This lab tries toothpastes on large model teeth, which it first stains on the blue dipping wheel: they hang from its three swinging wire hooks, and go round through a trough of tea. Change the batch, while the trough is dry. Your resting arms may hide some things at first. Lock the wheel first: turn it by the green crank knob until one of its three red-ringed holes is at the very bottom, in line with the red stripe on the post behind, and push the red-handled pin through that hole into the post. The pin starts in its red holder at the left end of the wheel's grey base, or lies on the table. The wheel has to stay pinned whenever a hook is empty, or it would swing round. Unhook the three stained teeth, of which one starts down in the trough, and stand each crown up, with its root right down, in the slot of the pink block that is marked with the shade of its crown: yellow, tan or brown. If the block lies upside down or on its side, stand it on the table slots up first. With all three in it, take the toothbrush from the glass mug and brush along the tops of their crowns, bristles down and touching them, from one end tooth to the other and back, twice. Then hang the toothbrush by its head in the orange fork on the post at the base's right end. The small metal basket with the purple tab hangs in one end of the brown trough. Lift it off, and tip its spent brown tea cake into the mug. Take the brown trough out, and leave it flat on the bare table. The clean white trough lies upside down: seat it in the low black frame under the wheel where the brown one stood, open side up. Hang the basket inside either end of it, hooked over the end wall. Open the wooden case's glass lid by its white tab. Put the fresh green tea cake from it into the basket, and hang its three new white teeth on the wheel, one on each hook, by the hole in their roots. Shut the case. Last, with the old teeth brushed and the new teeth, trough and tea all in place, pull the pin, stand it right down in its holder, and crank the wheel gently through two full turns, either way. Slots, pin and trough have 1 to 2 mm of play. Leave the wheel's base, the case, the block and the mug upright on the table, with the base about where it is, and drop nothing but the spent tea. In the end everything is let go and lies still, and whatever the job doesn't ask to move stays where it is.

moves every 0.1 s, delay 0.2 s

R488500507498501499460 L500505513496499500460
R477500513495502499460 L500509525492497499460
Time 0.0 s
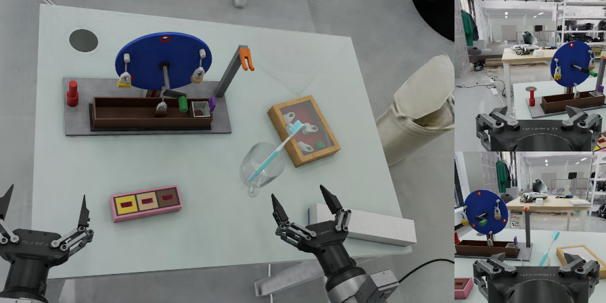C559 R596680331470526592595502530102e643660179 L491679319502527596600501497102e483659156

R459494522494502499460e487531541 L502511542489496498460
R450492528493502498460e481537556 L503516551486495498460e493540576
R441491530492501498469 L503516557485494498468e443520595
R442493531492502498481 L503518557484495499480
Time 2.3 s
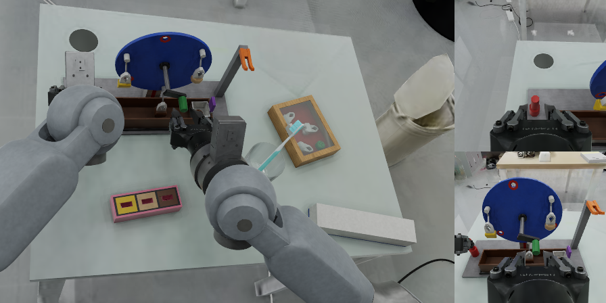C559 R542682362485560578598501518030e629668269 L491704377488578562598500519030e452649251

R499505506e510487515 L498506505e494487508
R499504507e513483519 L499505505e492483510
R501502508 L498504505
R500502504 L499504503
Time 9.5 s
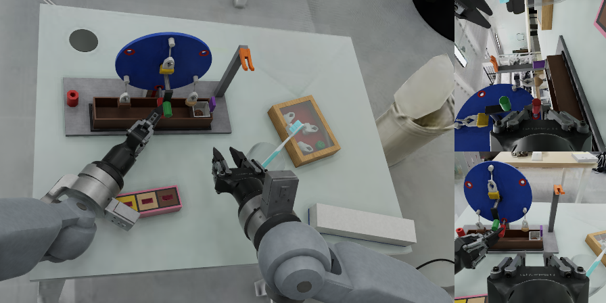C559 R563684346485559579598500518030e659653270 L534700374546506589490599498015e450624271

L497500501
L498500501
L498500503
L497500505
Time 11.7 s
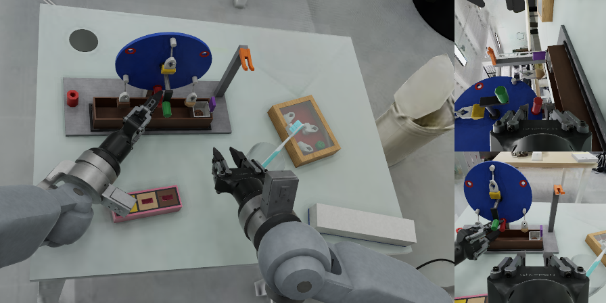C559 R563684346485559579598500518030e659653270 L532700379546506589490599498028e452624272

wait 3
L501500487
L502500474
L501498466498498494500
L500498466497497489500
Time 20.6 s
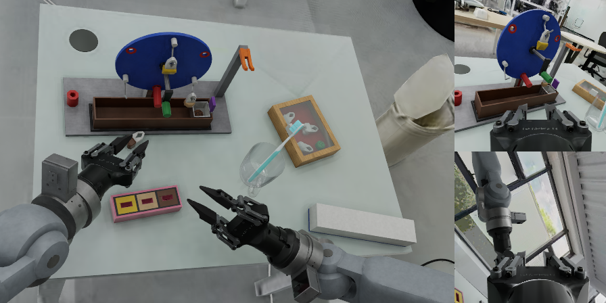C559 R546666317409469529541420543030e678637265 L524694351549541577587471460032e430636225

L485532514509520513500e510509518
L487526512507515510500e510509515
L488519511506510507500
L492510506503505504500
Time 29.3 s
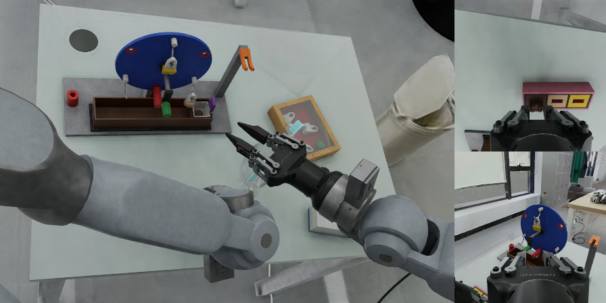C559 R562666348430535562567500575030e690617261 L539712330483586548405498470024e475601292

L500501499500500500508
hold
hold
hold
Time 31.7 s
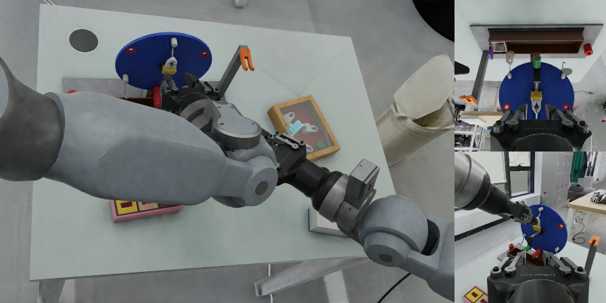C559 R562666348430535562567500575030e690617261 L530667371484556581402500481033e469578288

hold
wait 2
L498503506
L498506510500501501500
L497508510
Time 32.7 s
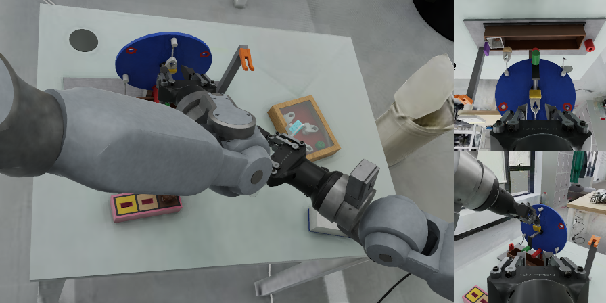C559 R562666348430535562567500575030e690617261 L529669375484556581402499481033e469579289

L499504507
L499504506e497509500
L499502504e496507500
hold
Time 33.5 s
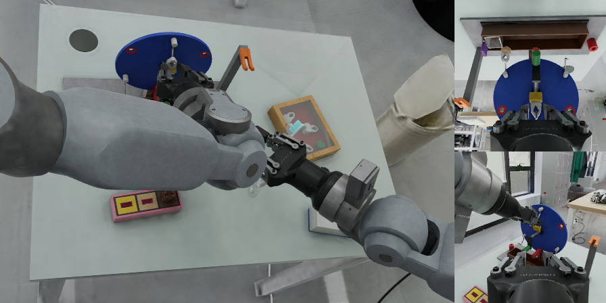C559 R562666348430535562567500575030e690617261 L529671378484556581402499481022e469582289

L500499500501500500490
L500499500501500499490
hold
hold
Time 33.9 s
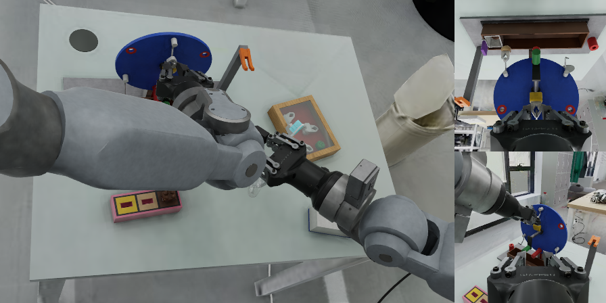C559 R562666348430535562567500575030e690617261 L529671378484555582402499481018e469582289

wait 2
L500498499494500499490
L501496498488500498490
L501494498487499498490
L501494498488500498490
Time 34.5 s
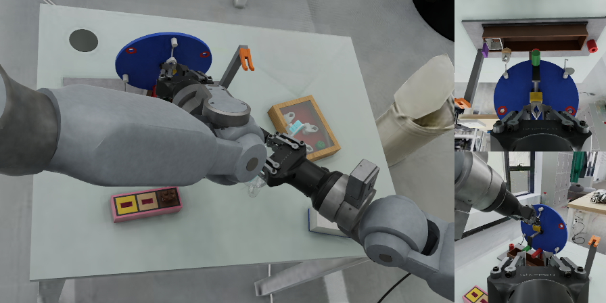C559 R562666348430535562567500575030e690617261 L529671377485560578402499482018e468582289

L501493497490500498490
L500491495491499498490
L501489493495499498490
L501487493
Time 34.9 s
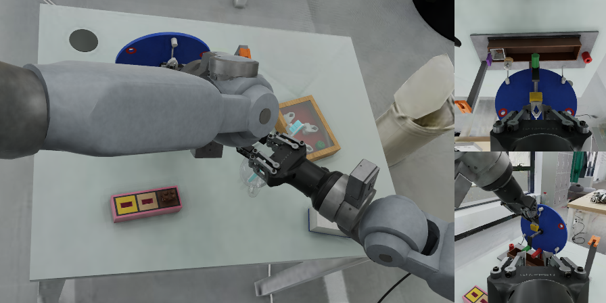C559 R562666348430535562567500575030e690617261 L529670375487573567402499482018e466578287

L501491489499500498490
L501491488498500495490
L497492486495497488490
L495492483492496481490
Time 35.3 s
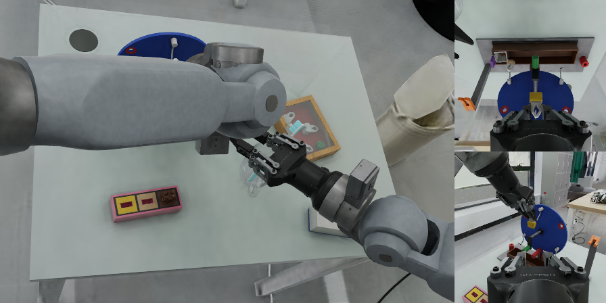C559 R562666348430535562567500575030e690617261 L529666370489577563402502481018e461577284

L492492480490494476490
L490492476488494473490
L491492475488494472490
L490491476488493472490e459524460
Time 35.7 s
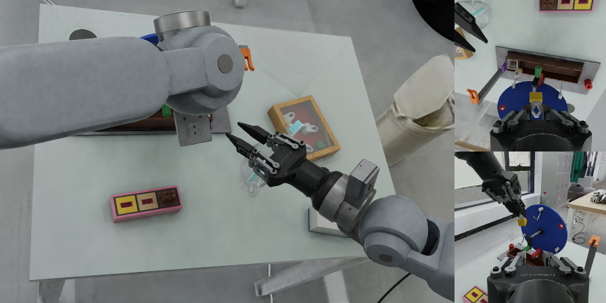C559 R562666348430535562567500575030e690617261 L527664363508584553407526472018e448579275

R493497496503494501500 L491492475488494472490e464526459
R486493492507489503500 L490492476488493472490
R480490490510484505500 L489492477488493472490
R473489487512479506500 L489492477488493472490
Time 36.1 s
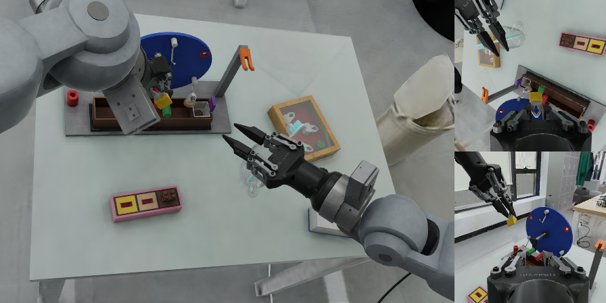C559 R558663346424530558560497580030e689618262 L524661351542582539431557455018e431589256

R471489487514476507500 L486492478487493472490
R472488488514476507500 L487492478487493472490
R472489489514477507500 L486493479488493473490
R470486489515477507500e474524526 L487493478488493473490
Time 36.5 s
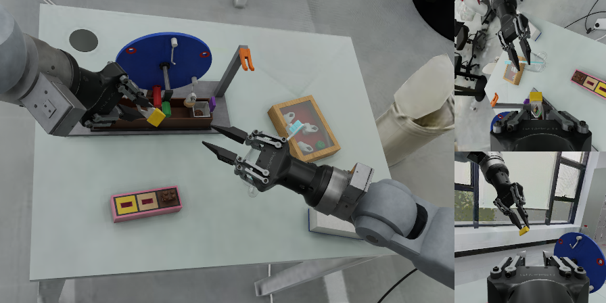C559 R545658339406513532530485594030e685622267 L521657340571564530463569438018e423595240

R470487489514476507500e468525529 L487493478487493473490
R470485490514476508500 L486495477487493473490e494514471
R470486491514478508500 L486496478487493473490e495514473
R471485492514479507500 L487495478488493474490
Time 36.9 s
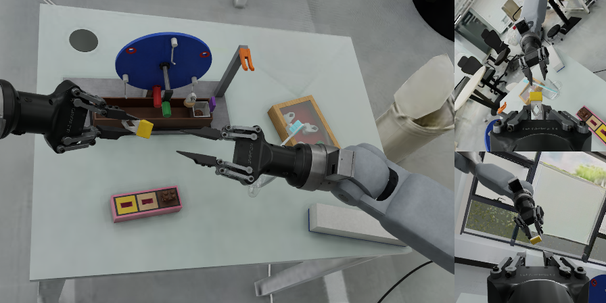C559 R534652332400500501501469595030e675629276 L518653331587540528493567426018e419598229

R477489495511484505500 L490496484491495481490
R482491499508488504500e465519515 L492499487493496486490
R491496501504494502500e480517504 L497499494496498492490
R496497504 L498502497
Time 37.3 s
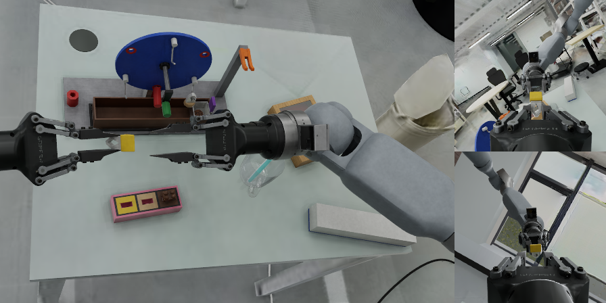C559 R522647327405495470476451584030e660634288 L514649323594512532522551417018e418602221

R501501502
hold
hold
hold
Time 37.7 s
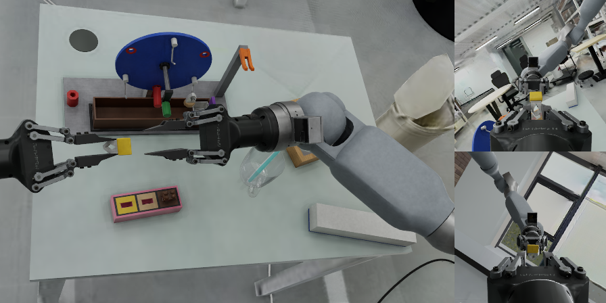C559 R521646327405493469476450583030e656637289 L513650322594511533523549416018e418602220

hold
R494500499
R489500496
R487499493499500501500e492513495
R490500494e493516493
R492499496
R492498497
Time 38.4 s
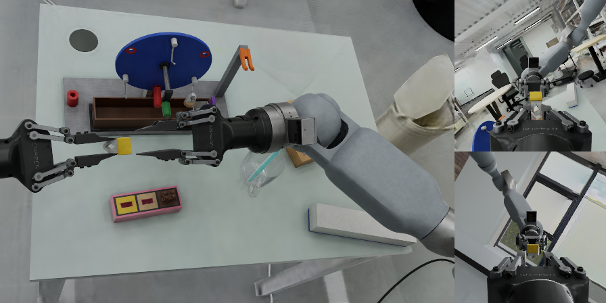C559 R517647326405493470477451584030e654640288 L513650322594511533523549416018e418602220

R492498497
R492498496e493511495
R492499496e492513494
R494498497
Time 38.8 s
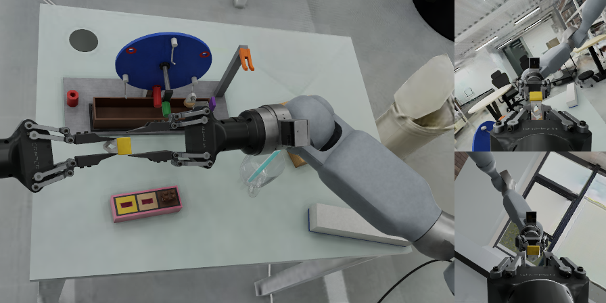C559 R515646326405493470477450584030e653642287 L513650322594511533523549416018e418602220

R497498498
hold
R499499499500500500479
R499499499500500500479
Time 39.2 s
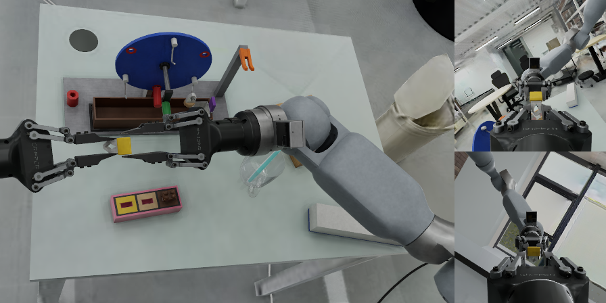C559 R514646325405493470477451584030e651645286 L513650322594511533523549416018e418602220

R500499499500500500485
R500499499500500500488
R500499499500500500488
R499499500500500500488
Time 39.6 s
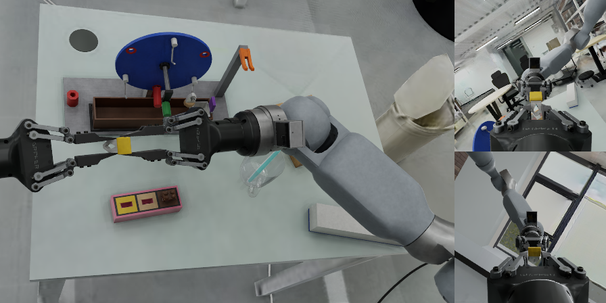C559 R513646325405493470477451584022e651645286 L513650322594511533524549416018e418602220

hold
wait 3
L500500500500500500514
L500500500500500500514
L500500500500500500511
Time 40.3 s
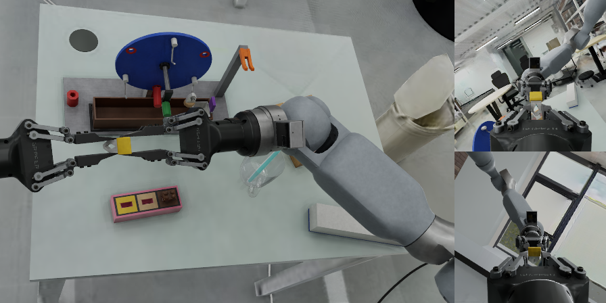C559 R513646325405493470477451584022e651645286 L513650322594511533524549416019e418602220

hold
hold
hold
hold
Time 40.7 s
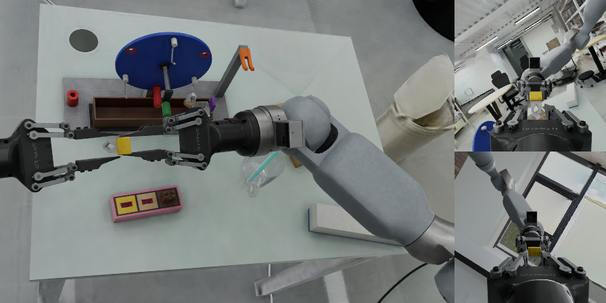C559 R513646325405493470477451584022e651645286 L513650322594511533524549416030e418601219

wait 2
L494494498
L488488496
R501508500497506499490 L484485496
R502515501493513497490 L485486496
R506528497488520494490e530516460 L492492498
R506532495486524493490e531517453 L497497500
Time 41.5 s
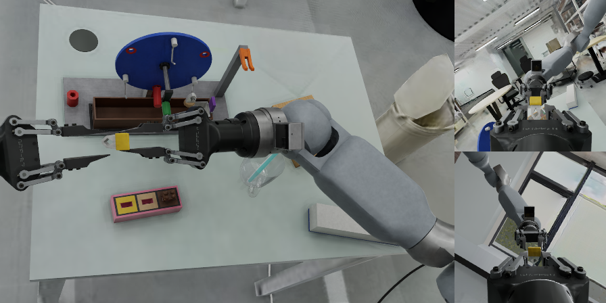C559 R513647327403493477483453587022e653646283 L509646321594511532523549416030e418600217

R506533492485525494490
R505532492485526494490
R505533492485526493490
R505532491485526494490 Le500506498
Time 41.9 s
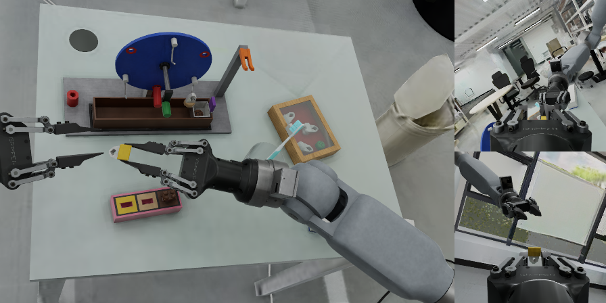C559 R517663329402504520518474595022e664652266 L508644320594511533523549416030e417600216

R504532491485526494490 Le500506498
R502533490484526494490
R501531490484525494490
R501532491484526494490
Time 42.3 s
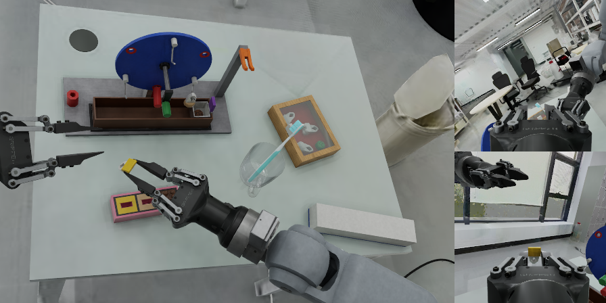C559 R521677328419522555554489584022e662660252 L508644321594511533524549416030e417601215

R501532493485526495490e447539462
R500532493484526495490e438536461
R502534496484527494490
R498519496491515497490e462514488 Le500503499
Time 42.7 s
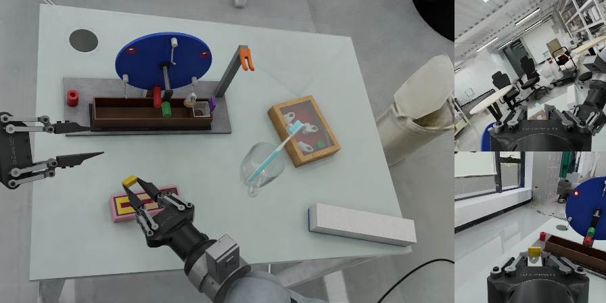C559 R523689326444540573578497562022e649672242 L508644320594511533524549416030e417601215

R496508496496503500490e494501508 Le500503499
R501502501e509496517 Le500502500
Re508496515 Le500501500
R502514499495511497490
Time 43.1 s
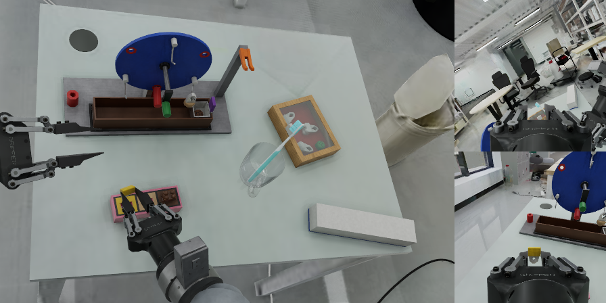C559 R523695325460550576588500547022e634678237 L507644320594511533524549416030e418601215

R502514499495511497490e477505502 Le500500501
R494509494496503500490e493500511 Le500500501
R502508501497505498490
R502508500497505498490e492500510 Le500500501
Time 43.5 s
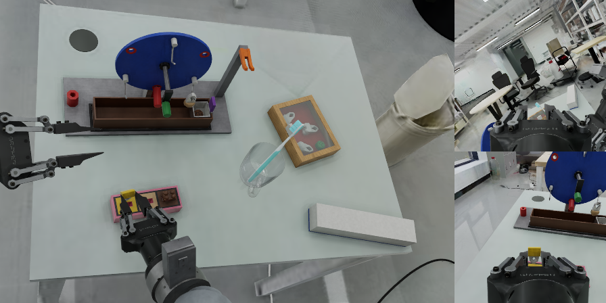C559 R524698325468555577593500538022e629679240 L507644320594511533523549416030e418602215

R499512497495507498490e484501509
R501507500498505498490
R496504498
R499502499
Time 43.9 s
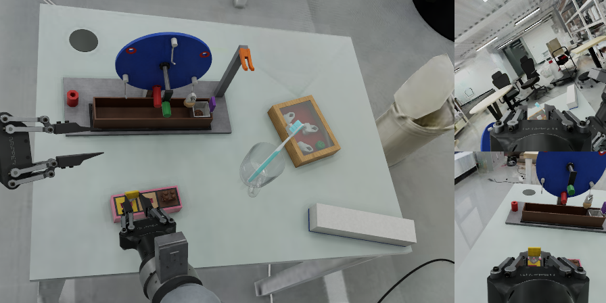C559 R525701325477559577596499529022e626678243 L507644320594511533523549416030e418602215

hold
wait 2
R500504497499501500490
R501506496498501500490
R501506496e503498510
